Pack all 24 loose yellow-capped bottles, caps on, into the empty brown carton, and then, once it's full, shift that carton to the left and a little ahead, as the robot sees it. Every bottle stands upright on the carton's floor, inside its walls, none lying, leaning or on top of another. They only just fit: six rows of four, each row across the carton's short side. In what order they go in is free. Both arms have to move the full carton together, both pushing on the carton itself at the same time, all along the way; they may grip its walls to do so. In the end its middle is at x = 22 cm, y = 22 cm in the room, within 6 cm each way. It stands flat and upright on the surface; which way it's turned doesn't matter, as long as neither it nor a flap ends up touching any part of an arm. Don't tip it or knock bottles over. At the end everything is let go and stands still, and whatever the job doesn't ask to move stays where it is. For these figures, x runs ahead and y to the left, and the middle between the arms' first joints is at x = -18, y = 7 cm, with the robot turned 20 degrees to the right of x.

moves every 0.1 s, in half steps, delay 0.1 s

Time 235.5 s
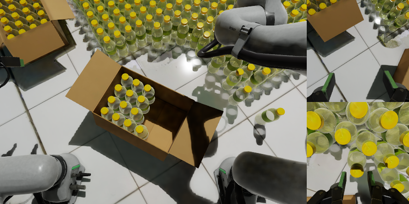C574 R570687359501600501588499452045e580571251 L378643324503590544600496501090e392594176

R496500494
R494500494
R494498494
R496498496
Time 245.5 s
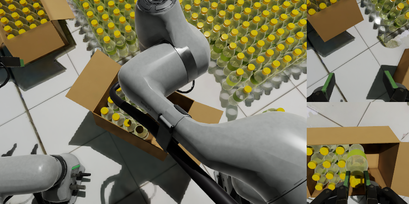C574 R499662311501600497588498453030e566572217 L378643324503590544600496501090e392594176

R506606508506500500490
R504606506506500500490
R506608506506500500490
R506600506506500498490
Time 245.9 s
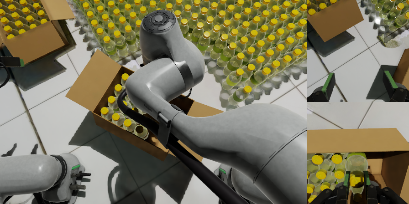C574 R499675311500600497588499453030e566571221 L378643324503590544600496501090e392594176

R506594506506502498490
R506578506506502498490
R504566504506502498490
R504554504508502498490
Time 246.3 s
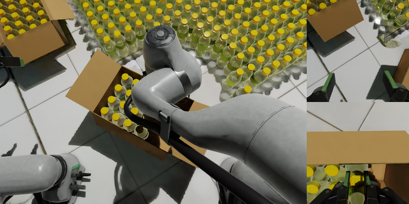C574 R499688311499600496589499454030e565570228 L378643324503590544600496501090e392594176

R504544504508504496490
R504538502508504496490
R504534502508504496490
R504526502508502496490
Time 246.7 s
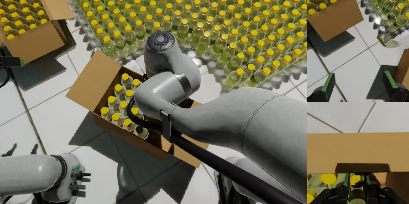C574 R499692312499600496589499454030e566570232 L378643324503590544600496501090e392594176

R504520502508502498490
R504516502508502498490
R504514502508502498490
R504512502508502496490
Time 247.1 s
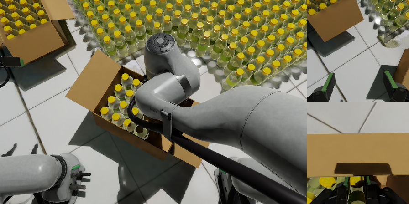C574 R499693312499600496589499454030e566570233 L378643324503590544600496501090e392594176

R504512502508502496490
R504512502508502496490
R504510502508502498490
R504510502508502498490
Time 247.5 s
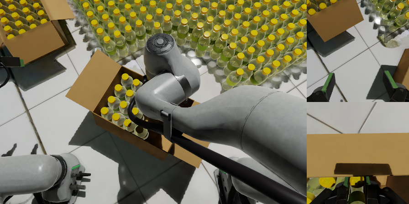C574 R499694312499600496589499454030e566570233 L378643324503590544600496501090e392594176

R504510502508502498490
R504510502506502498490
R504510502506502498490
R504510502506502498490
R504510502508502498490
R504510502508502498490
R504510500506502498490
R502508500506502498490
R502508500506502496490
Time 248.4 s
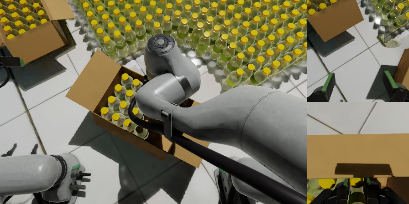C574 R499694312499600497589499454030e566570233 L378643324503590544600496501090e392594176

R502506500506502496515
R502504500506502498515
R502488500506502498515
R502470498504502498509
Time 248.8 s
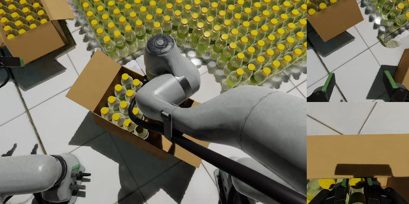C574 R499694312499600497589499453040e566570233 L378643324503590544600496501090e392594176

R508432496
R515398491
R563396489
R611408488
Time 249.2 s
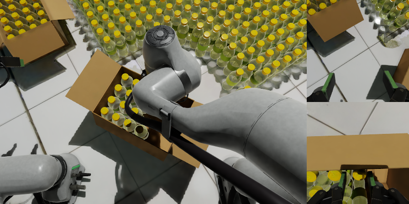C574 R500685314499600498588500452045e566570228 L378643324503590544600496501090e392594176

R657444486
R683476486
R693498480
R693508478
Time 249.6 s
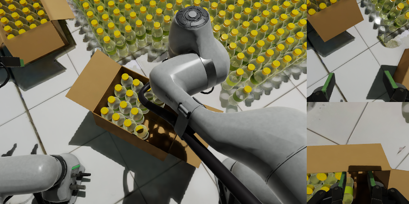C574 R524674317500600499588499452045e568572213 L378643324503590544600496501090e392594176

R692512476
R690512476
R691516478
R689520480
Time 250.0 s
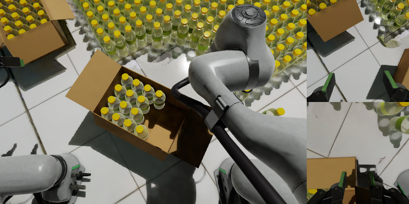C574 R548674317499600499587500451045e569574205 L378643324503590544600496501090e392594176

R675526481
R661532483
R637540485
R619548490502496498500
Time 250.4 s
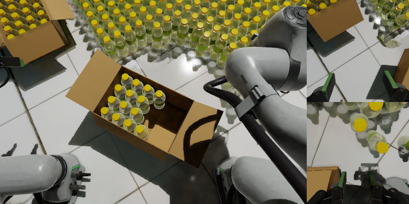C574 R577676316499600498587500451045e569574204 L378643324503590544600496501090e392594176

R591556493502494498500
R568562494502494498500
R542558494
R526552493
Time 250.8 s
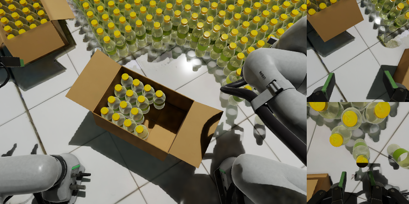C574 R587681316499600499587501451045e569574206 L378643324503590544600496501090e392594176

R514540493
R510528493
R508522492
R508518492
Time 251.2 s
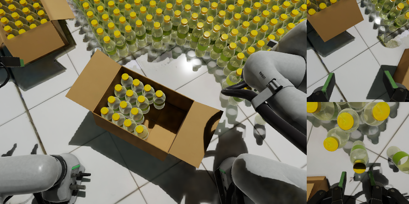C574 R589685317499600499587501451045e570573208 L378643324503590544600496501090e392594176

R508518492
R508518492
R508518492
R506516492
R502512494
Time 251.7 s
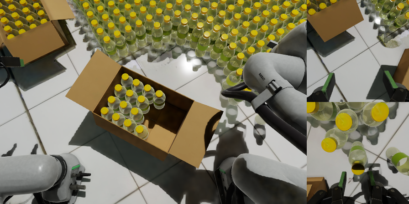C574 R590686316500600499588500452045e570573208 L378643324503590544600496501090e392594176

R498506498
R496500500
R494498502
R494498502
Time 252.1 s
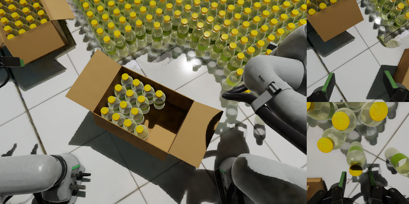C574 R590687315500600500588500453045e571573208 L378643324503590544600496501090e392594176

R494498502
R496498502
R496498502
R496498502
R496498502
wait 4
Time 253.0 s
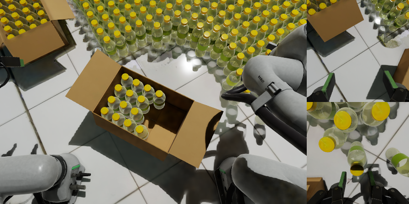C574 R590687316500600500589500453045e571573209 L378643324503590544600496501090e392594176

hold
R500510500
R500522500
R500538500
R500548498
R500546496
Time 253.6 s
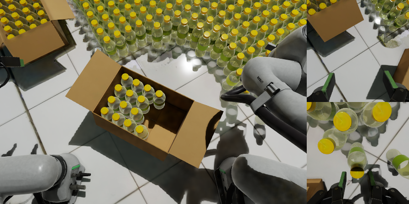C574 R590690316500600500589500453045e571572210 L378643324503590544600496501090e392594176

R498538498
R498524498
R498514498
R498506498
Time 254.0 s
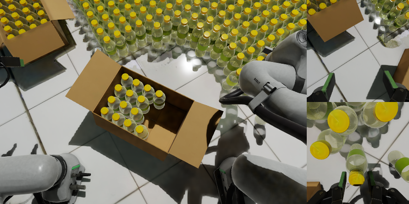C574 R590695316500600500588500453045e573571213 L378643324503590544600496501090e392594176

R498504498
R498504498
R498504498
R498504498
R498504498
R498504498
R498502498
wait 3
R498500500500502498460
R498500500500502498460
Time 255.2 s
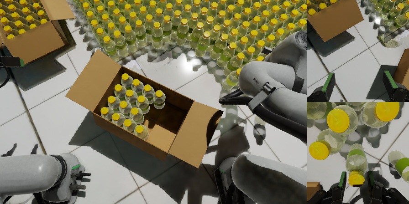C574 R590695316500600500589500454042e573571214 L378643324503590544600496501090e392594176

R500500500500502500460
R502498498500502500467
R502482498500502500470
R502464498500502500470
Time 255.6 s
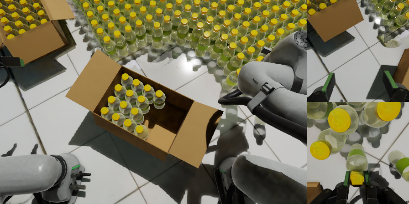C574 R590695316500600500589500454030e572571213 L378643324503590544600496501090e392594176

R502426498500502500470
R502386498
R500338500
R500304498
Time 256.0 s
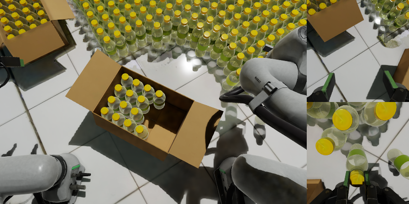C574 R589689316500600499589500454030e571572210 L378643324503590544600496501090e392594176

R490288491
R479282485
R453292475
R433302470
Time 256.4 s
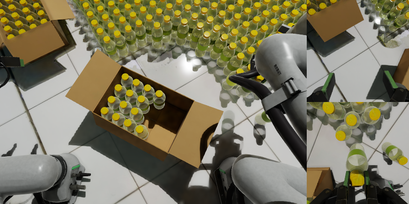C574 R586658316500600500588500453030e569577198 L378643324503590544600496501090e392594176

R400326463
R374344459
R346376452
R331400447
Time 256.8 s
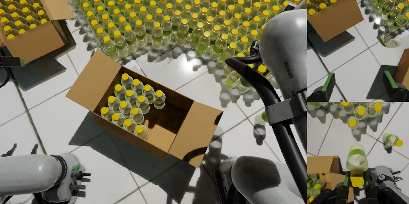C574 R570636311501600501588499453030e568580192 L378643324503590544600496501090e392594176

R323428444
R319448442
R317462440
R317472440
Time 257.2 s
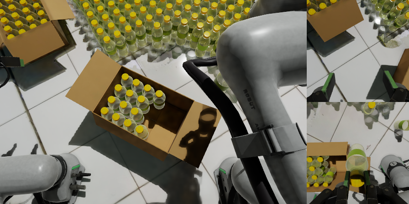C574 R543630304501600501588499453030e567582189 L378643324503590544600496501090e392594176

R317474438
R317476440
R317476442494500502490
R315476444494500504490
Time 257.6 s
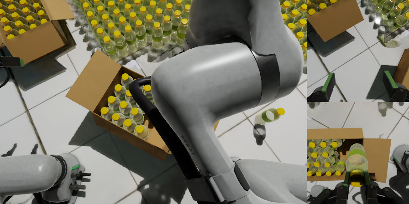C574 R515630295502600503588500453030e565583189 L378643324503590544600496501090e392594176

R327488449492500504490
R336500455492500504490
R381530474492502506490
R418554490494502506490
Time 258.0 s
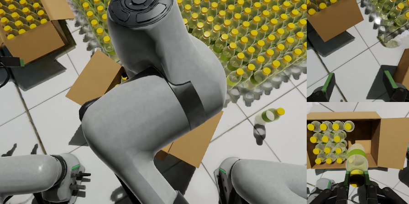C574 R492633287503600502588498453030e563582192 L378643324503590544600496501090e392594176

R458562502494502506490
R480564507496502506490
R490548505496502504490
R492534504
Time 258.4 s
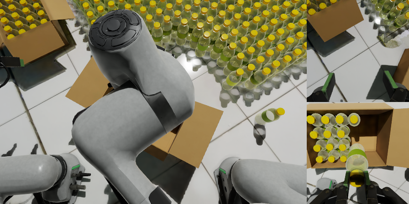C574 R487642287503600500588498453030e561581194 L378643324503590544600496501090e392594176

R490512501
R490500501
R490492501500500506490
R490488503500500506490
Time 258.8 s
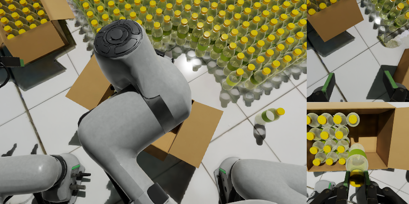C574 R488647287503600500588497453030e561581194 L378643324503590544600496501090e392594176

R490488501
R490488501
R490488501
R490488501
R490488501
R490488501
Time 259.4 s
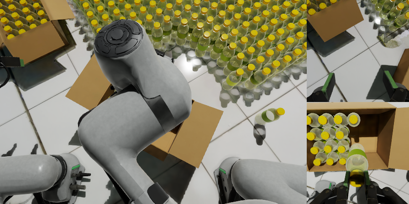C574 R487647287503600500588498453030e561581194 L378643324503590544600496501090e392594176

R494488502
R496488502
R498490502
R500490502
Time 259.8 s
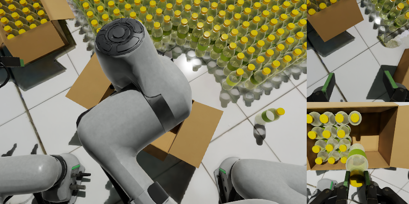C574 R486646287501600499588499452030e561581194 L378643324503590544600496501090e392594176

R500492502
R500492502
R500492502
R500508500
R500526500
R500556500
R502584500
R506602500
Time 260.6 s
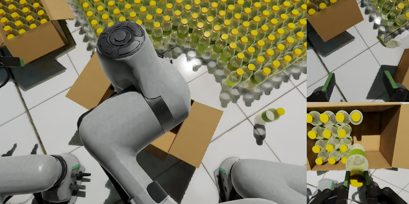C574 R485651287500600499588500452030e560581194 L378643324503590544600496501090e392594176

R508610500
R508610502
R506608502
R504608500
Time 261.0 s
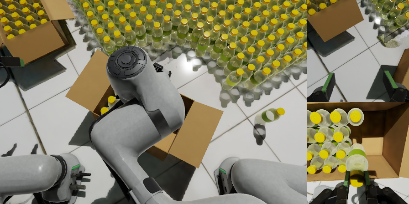C574 R486665287501600500587500452030e559582193 L378643324503590544600496501090e392594176

R504608500
R502602498
R500596498
R500580498
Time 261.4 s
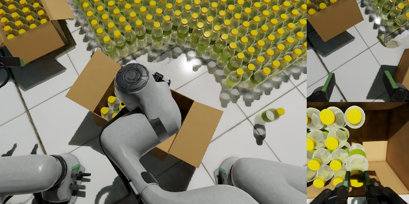C574 R486682287501600501587500451030e556582196 L378643324503590544600496501090e392594176

R500566496
R498550496
R498542496
R496534496
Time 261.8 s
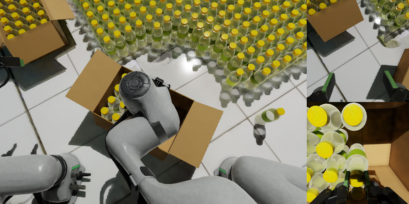C574 R487691288501600501587500451030e554581199 L378643324503590544600496501090e392594176

R498532494
R498522494
R498516494
R498510494
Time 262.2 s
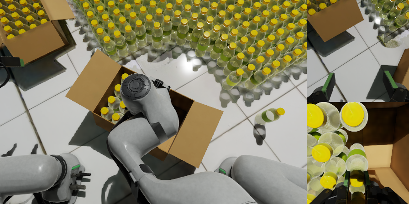C574 R487693288501600501587499451030e554580200 L378643324503590544600496501090e392594176

R498508494
R498508494
R498508494
R498508494
R498508494
R498508494
R498506494
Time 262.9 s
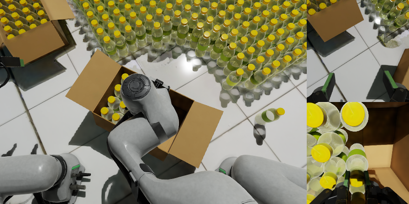C574 R486694287501600500588499452030e554580201 L378643324503590544600496501090e392594176

R498504496
R500504496
R500504496
R500504496
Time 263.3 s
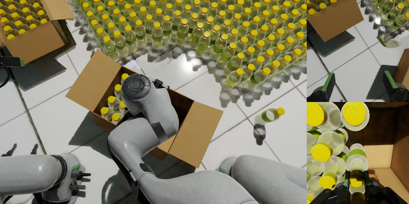C574 R486694287501600500588500453030e554580201 L378643324503590544600496501090e392594176

R500504496
R500504496
R500504496
R500504496
R500504496
R500504496498500500515
R500502496498500500515
R500484496498500500515
R500464496498500500509
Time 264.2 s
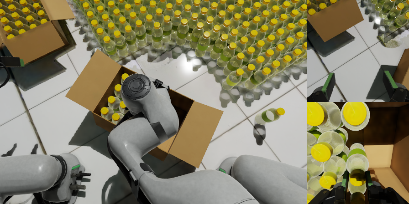C574 R486694287500600500588500453045e554580201 L378643324503590544600496501090e392594176

R504422498
R512384499
R563386521
R612402542502500494500
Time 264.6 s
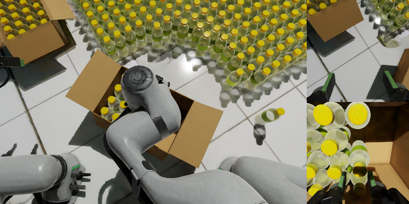C574 R486685288497600498588501452045e556579200 L378643324503590544600496501090e392594176

R657440559502500492500
R681470564502500492500
R689488564502500492500
R691494560500498492500
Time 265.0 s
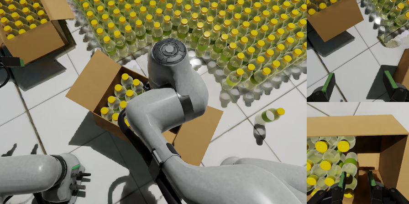C574 R508676301497600499588502452045e560579198 L378643324503590544600496501090e392594176

R687494564500498492500
R685494568502500492500
R683494570502500494500
R680496572
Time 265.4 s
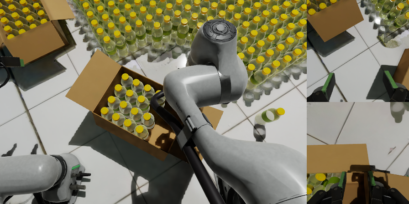C574 R532676311498600499588501452045e561578200 L378643324503590544600496501090e392594176

R676500574
R674506575
R662514571
R651520568
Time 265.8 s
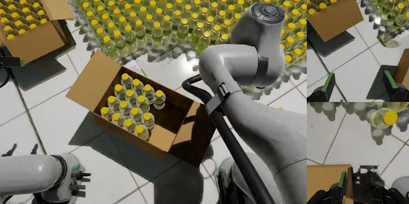C574 R562677324499600501588501452045e561575209 L378643324503590544600496501090e392594176

R627524561
R609526556
R584532547
R564536537
